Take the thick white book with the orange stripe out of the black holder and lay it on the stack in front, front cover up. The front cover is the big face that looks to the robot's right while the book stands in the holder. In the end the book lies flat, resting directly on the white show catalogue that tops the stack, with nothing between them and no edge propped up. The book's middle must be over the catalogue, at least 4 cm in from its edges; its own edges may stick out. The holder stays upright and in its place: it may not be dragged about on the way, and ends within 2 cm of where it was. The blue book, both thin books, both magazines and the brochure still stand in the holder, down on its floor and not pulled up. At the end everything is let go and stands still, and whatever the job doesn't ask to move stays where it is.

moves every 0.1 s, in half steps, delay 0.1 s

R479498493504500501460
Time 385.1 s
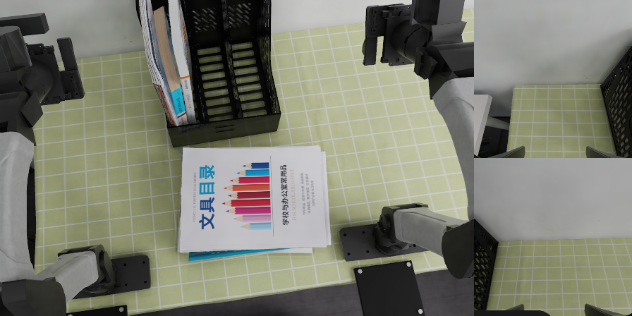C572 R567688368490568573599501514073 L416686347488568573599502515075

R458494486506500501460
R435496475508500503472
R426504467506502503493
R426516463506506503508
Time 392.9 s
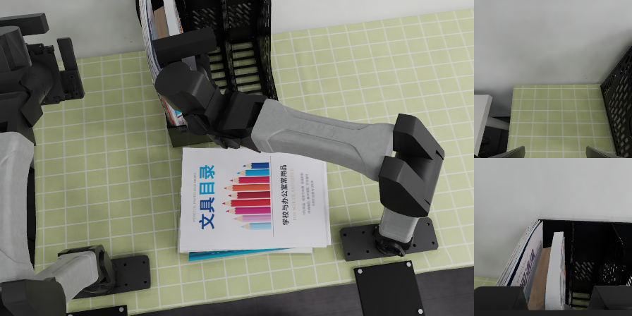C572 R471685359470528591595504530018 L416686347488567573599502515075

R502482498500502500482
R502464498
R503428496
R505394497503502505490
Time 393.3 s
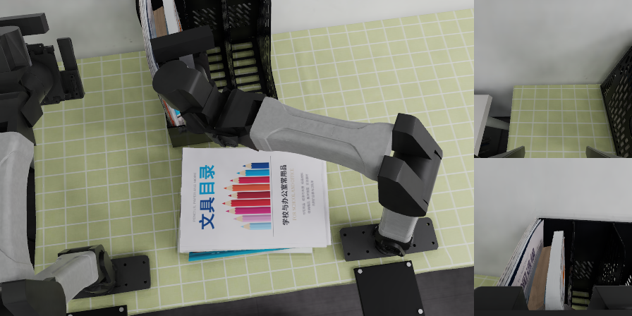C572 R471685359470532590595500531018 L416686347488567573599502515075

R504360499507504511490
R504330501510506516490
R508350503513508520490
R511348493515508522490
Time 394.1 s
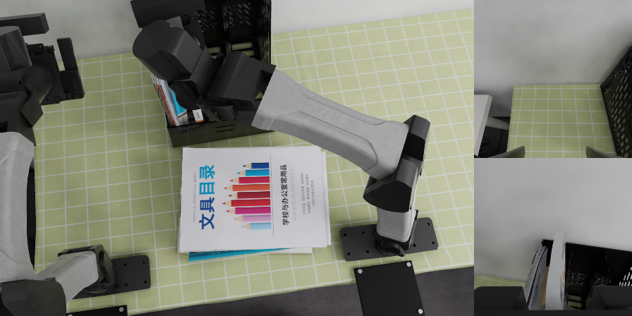C572 R471661356470535589594498533018 L416686347488567573599502515075

R521422467512510518490
R524424471510510518490
R528422474510510518490
R526418475511510520490
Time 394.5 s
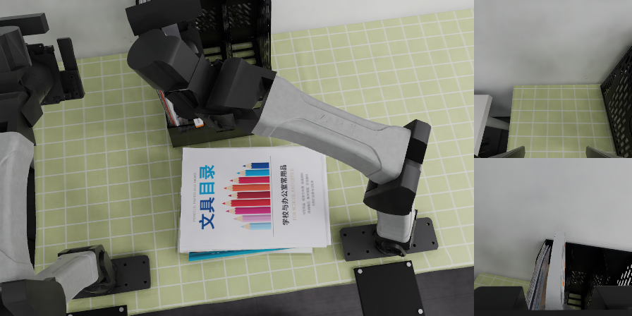C572 R471661353470535589594496533018 L416686347488567573599502515075

R526416475511510522490
R526414475511510522490
R527412482511510524490
R526414487513510524490
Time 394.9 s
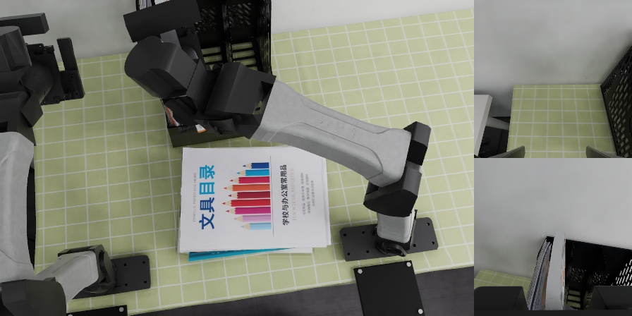C572 R471660350470536589594495533018 L416686347488567573599502515075

R526418489513510524490
R526418489513510522490
R528420490511510522490
R528420490511510522490
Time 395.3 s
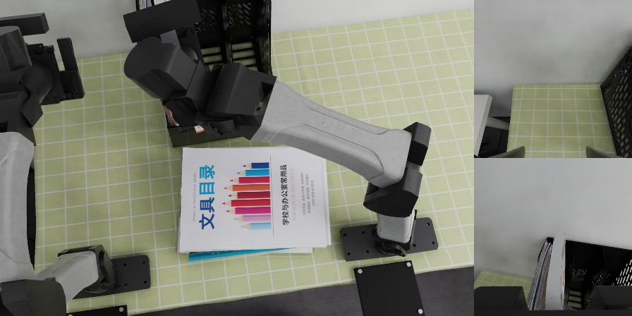C572 R471660350471535589594496533018 L416686347488567573599502515075

R527422492511510522490
R527430496509508519490
R525444497506506515490
R516466500503504508490
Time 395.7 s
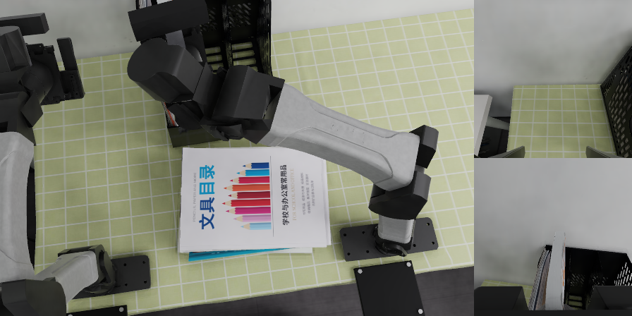C572 R474651349471528591595502530018 L416686347488567573599502515075

R504492501
R496516501
R490528501497498494490
R490526501497496494490
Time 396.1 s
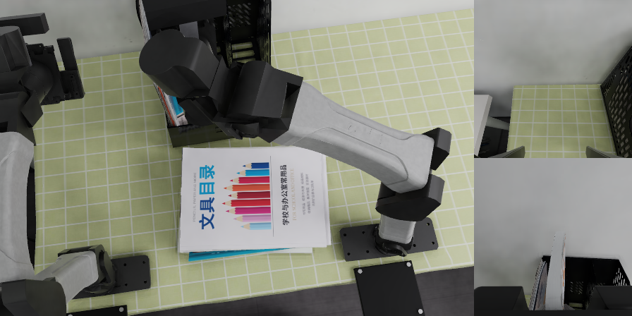C572 R476647349472526592596505528018 L416686347488567573599502515075

R490526501497496494490
R490526501497496494490
R490524501497498494490
R492522503499498494490
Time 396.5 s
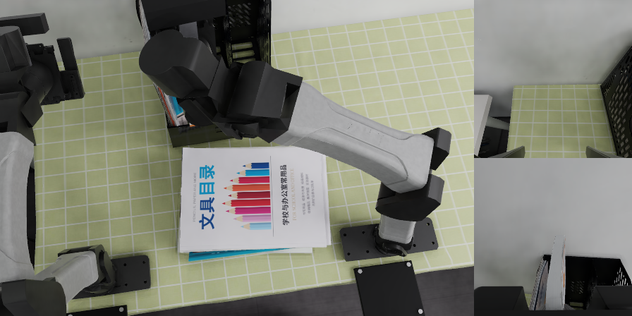C572 R475647348471527592596505529018 L416686347488567573599502515075

R494518503
R495518503
R498510502
R499504504
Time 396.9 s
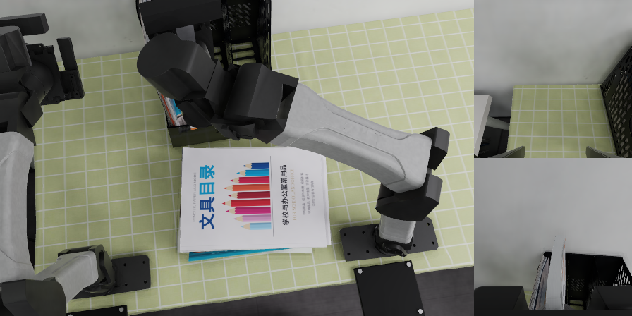C572 R474649348471528591595504530018 L416686347488567573599502515075

hold
hold
hold
hold
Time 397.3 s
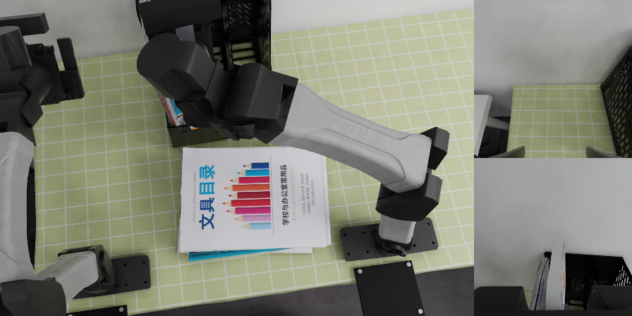C572 R474649348470527591595504530018 L416686347488567573599502515075

R507504479501498496490
R514504458503494492490
R528502433508486489490
R542482415512480490490
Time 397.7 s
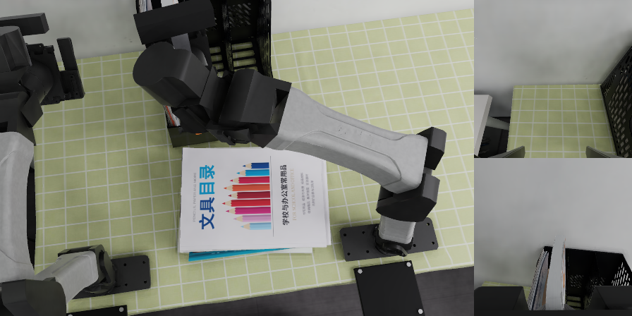C572 R474655346470530591595498531018 L416686347488567573599502515075

R557458413513480492490
R568448419518478490490
R569456423520476487490
R556470445518482486490
